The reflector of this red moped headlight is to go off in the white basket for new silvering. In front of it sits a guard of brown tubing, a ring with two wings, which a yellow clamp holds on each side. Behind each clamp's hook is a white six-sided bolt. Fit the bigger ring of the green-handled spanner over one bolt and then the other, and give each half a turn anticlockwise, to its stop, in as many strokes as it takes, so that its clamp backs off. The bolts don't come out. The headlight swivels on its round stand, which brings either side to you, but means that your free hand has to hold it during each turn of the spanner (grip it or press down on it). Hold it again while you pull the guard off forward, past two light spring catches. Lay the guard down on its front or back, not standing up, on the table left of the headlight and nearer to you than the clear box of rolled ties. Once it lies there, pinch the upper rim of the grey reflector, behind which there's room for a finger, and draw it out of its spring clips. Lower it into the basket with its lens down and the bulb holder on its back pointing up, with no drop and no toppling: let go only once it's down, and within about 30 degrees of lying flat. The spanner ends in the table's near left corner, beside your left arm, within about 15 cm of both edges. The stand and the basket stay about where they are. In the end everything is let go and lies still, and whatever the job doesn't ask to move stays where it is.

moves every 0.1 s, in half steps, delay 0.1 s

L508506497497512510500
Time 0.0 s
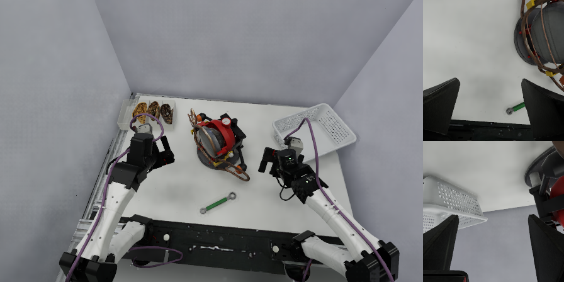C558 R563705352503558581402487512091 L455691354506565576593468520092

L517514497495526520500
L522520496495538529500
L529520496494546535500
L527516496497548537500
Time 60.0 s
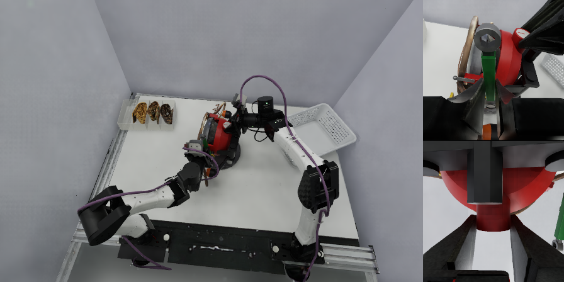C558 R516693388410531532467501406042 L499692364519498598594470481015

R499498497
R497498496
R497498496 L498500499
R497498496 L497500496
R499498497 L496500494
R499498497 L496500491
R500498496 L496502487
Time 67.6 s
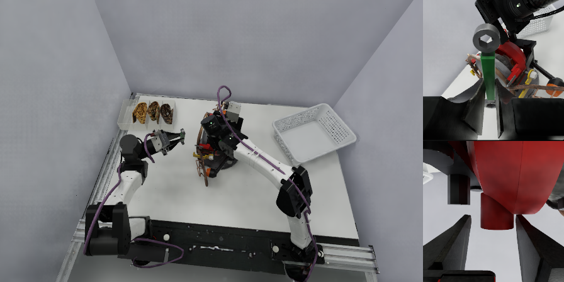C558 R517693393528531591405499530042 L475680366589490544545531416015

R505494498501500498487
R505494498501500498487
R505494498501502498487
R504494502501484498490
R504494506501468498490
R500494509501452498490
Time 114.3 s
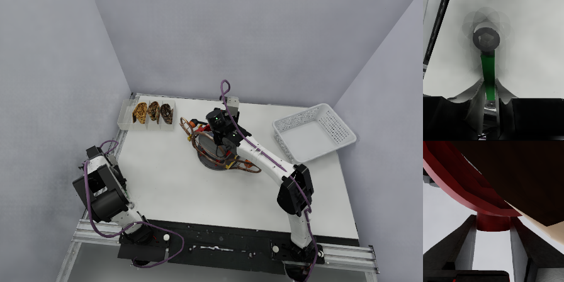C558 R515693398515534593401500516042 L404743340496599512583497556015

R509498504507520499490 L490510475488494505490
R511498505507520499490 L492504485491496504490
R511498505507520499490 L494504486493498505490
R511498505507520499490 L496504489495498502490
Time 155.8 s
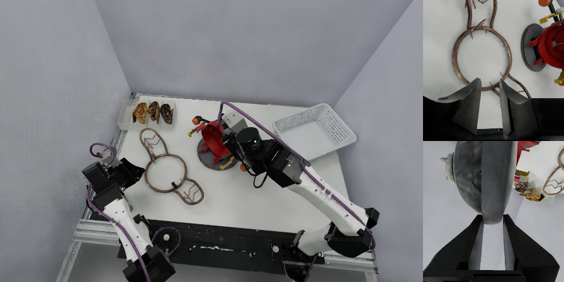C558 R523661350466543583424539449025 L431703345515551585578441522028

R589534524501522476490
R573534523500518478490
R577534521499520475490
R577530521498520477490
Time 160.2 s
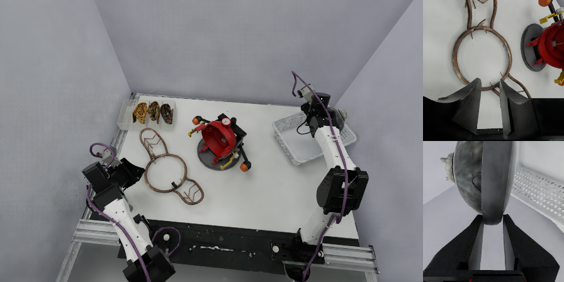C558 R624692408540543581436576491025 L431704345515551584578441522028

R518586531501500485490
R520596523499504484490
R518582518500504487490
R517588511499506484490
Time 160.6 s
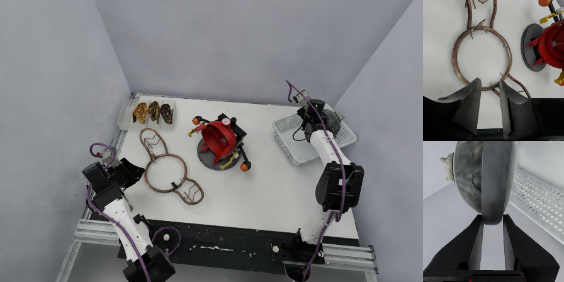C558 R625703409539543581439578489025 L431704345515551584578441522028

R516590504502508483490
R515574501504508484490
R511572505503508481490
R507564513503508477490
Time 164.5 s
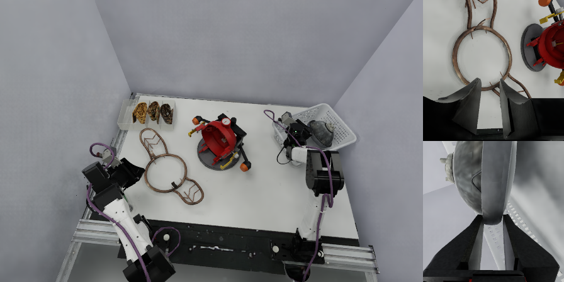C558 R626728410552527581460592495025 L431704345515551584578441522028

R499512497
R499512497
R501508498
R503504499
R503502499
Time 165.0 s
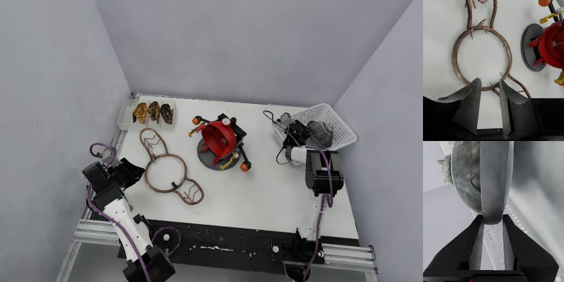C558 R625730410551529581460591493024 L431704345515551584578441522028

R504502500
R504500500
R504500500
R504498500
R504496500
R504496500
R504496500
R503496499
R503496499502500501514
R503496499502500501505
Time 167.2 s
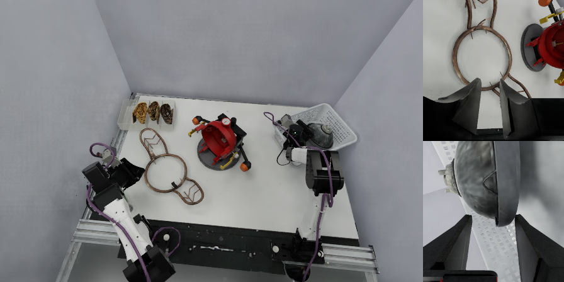C558 R627732409552531580460591491066 L431704345515551584578441522028

R479476510506498501500
R470472510506498501500
R462466508506498501500
R465444507506500501500
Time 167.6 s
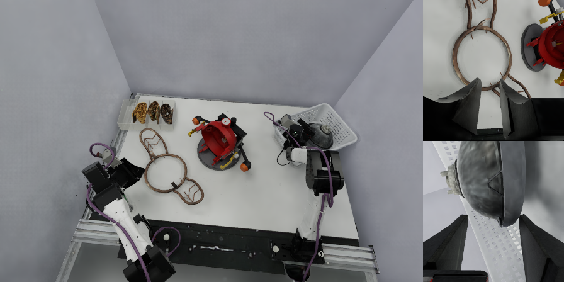C558 R626732408552531580460591491067 L431704345515551584578441522028

R463422506506500501500
R468390506508500502500
R472360506510500503500
R484340505512502504500
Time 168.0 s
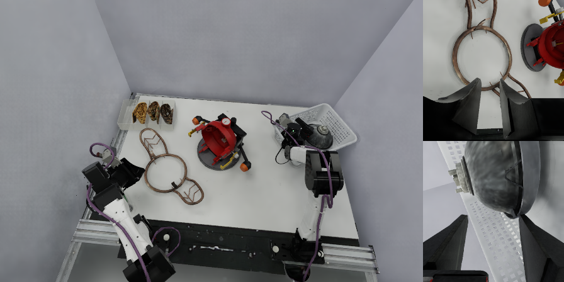C558 R623725409552531580461591490067 L431704345515551584578441522028

R486350497507500504500
R487372487
R485390477492500503500
R481388462489500504500
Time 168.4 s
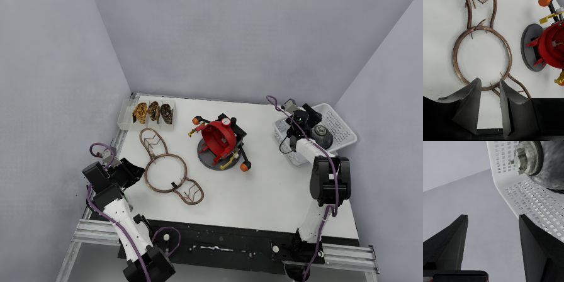C558 R623703411552525582461592496067 L431704345515551584578441522028

R481376448492500503500
R484406452494500504500
R484438465
R484478479494498504500
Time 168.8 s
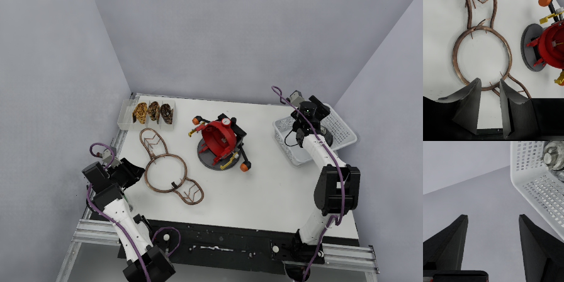C558 R623687406553525581461592497067 L431704345515551584578441522028

R484506487491498504500
R483506489491498504500
R482502491496498504500
R483498494
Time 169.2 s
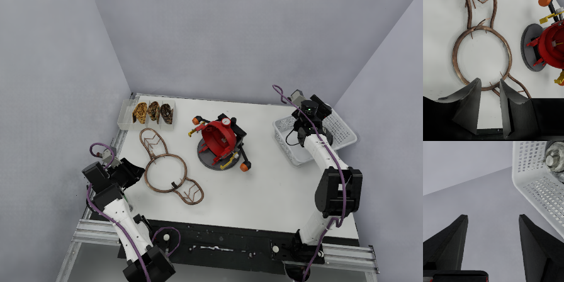C558 R623689405553529580461592493067 L431704345515551584578441522028

R487490496
R493486496
R499482497
R501484498
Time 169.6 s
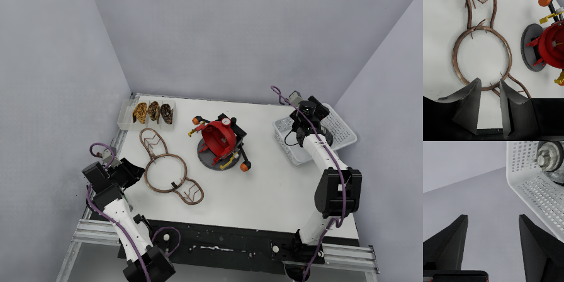C558 R621689404552530580459591492067 L431704345515551584578441522028

R500490500
R501496503
hold
hold
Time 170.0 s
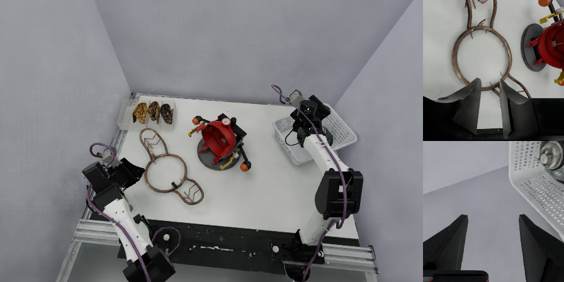C558 R621687404552529581459591494067 L431704345515551584578441522028

hold
hold
hold
hold
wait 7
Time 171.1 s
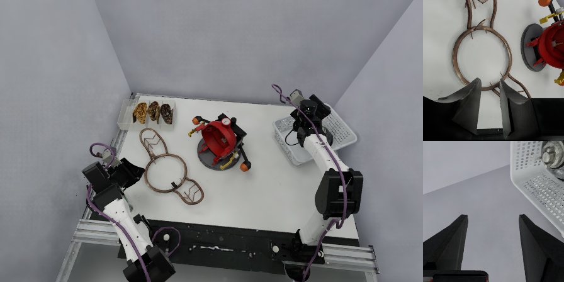C558 R621687404552528581459591494067 L431704345515551584578441522028

R500504500
R500504500
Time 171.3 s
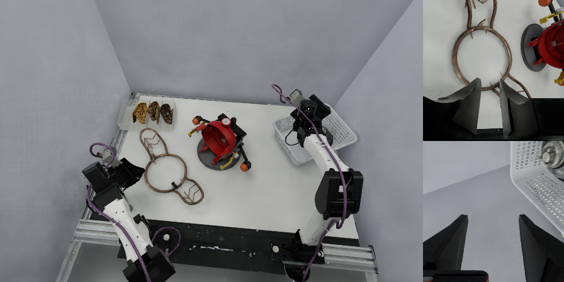C558 R621687404552528581459591494067 L431704345515551584578441522028

done
